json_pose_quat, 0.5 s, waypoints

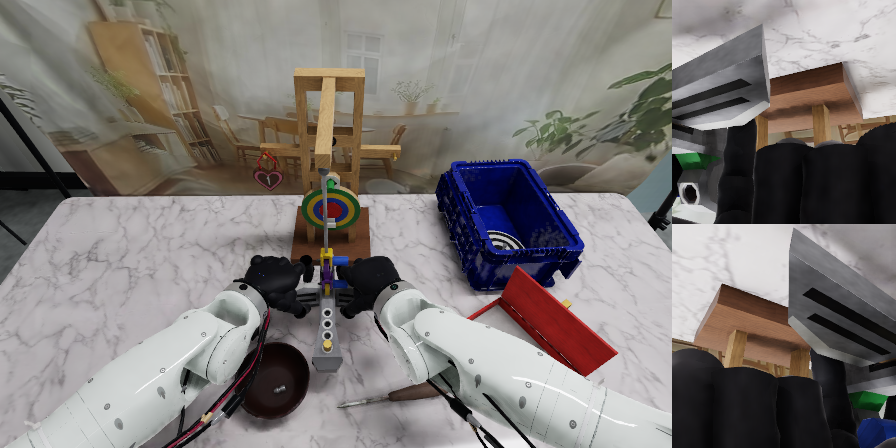R 475 -43 79, 6 51 -86, -100 1 -6, 46, tips -26 -125 202, -13 -181 197, -30 -138 94, -13 -137 83, 2 -129 80. L 474 52 83, 3 -51 -86, 100 1 3, 47, tips -45 137 191, -32 187 187, -29 139 86, -18 136 76, 1 131 70. Camera 84 -15 708, 68 0 -73, 0 -100 0
{"right": {"position": [0.475, -0.043, 0.079], "rotation": [0.207, -0.684, 0.680, 0.163], "gripper": 0.046, "thumb": [-0.026, -0.125, 0.202], "index": [-0.013, -0.181, 0.197], "middle": [-0.030, -0.138, 0.094], "ring": [-0.013, -0.137, 0.083], "little": [0.002, -0.129, 0.080]}, "left": {"position": [0.474, 0.052, 0.083], "rotation": [0.198, 0.681, 0.682, -0.178], "gripper": 0.047, "thumb": [-0.045, 0.137, 0.191], "index": [-0.032, 0.187, 0.187], "middle": [-0.029, 0.139, 0.086], "ring": [-0.018, 0.136, 0.076], "little": [0.001, 0.131, 0.070]}}

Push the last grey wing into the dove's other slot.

{"right": {"position": [0.473, -0.040, 0.080], "rotation": [0.207, -0.685, 0.679, 0.165], "gripper": 0.000, "thumb": [-0.027, -0.125, 0.202]}, "left": {"position": [0.474, 0.053, 0.085], "rotation": [0.197, 0.681, 0.683, -0.177], "gripper": 0.064, "thumb": [-0.052, 0.129, 0.192], "index": [-0.040, 0.197, 0.189]}}
